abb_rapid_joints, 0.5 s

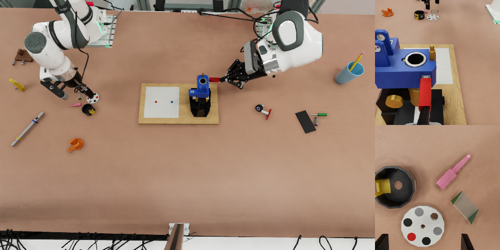R joints 24 4 -15 -157 -1 160 44, 387 -468 62, -1 -3 -100, -57 -82 3, 80. L joints 63 -28 -88 -144 -97 111 130, 390 168 201, -2 -79 -62, -100 1 1, 0. Camera 840 27 936, -32 0 -95, -1 100 0
T_ROB_R: MoveAbsJ [23.9,4.1,-14.9,-157.0,-1.1,160.3,43.9], vmax, fine, tool0;
T_ROB_R: g_MoveTo 79.5;
T_ROB_L: MoveAbsJ [63.3,-27.9,-87.6,-144.5,-96.9,111.3,129.9], vmax, fine, tool0;
T_ROB_L: g_MoveTo 0.1;

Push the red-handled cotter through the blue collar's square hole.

T_ROB_R: MoveAbsJ [24.6,3.9,-14.7,-157.3,1.5,160.9,44.4], vmax, fine, tool0;
T_ROB_R: g_MoveTo 80.3;
T_ROB_L: MoveAbsJ [63.6,-28.1,-89.1,-143.9,-98.5,112.1,129.8], vmax, fine, tool0;
